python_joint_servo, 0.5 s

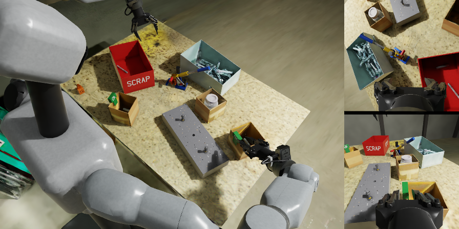R joints 42 23 -104 70 78 15 -61, 558 -287 149, 29 82 -50, 94 -34 0, 35. L joints 107 55 -54 -62 -42 -32 61, 622 362 294, 21 -20 -96, -81 51 -28, 88. Camera -48 -480 1045, 43 44 -79, 71 -70 0
right.servo_j([0.726, 0.406, -1.817, 1.217, 1.365, 0.264, -1.061])
right.gripper.move(0.035)
left.servo_j([1.861, 0.954, -0.942, -1.090, -0.724, -0.560, 1.066])
left.gripper.move(0.088)

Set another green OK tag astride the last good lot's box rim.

right.servo_j([0.781, 0.359, -1.817, 1.204, 1.346, 0.235, -1.125])
right.gripper.move(0.036)
left.gripper.move(0.089)
